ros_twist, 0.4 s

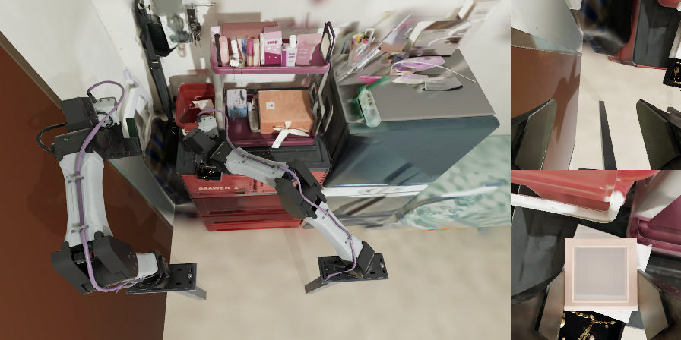R 429 152 55, 78 16 -61, 19 -98 -1, 70. L 327 380 234, 63 6 -78, 9 -100 0, 86. Camera -122 24 923, 47 -3 -88, -5 -100 1

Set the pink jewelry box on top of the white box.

right_twist: {linear: {x: -0.002, y: -0.002, z: -0.021}, angular: {x: -0.04, y: 0.03, z: 0.00}}
right_gripper: {position: 0.056}
left_twist: {linear: {x: 0.000, y: 0.000, z: 0.000}, angular: {x: 0.00, y: 0.00, z: 0.00}}
left_gripper: {position: 0.087}
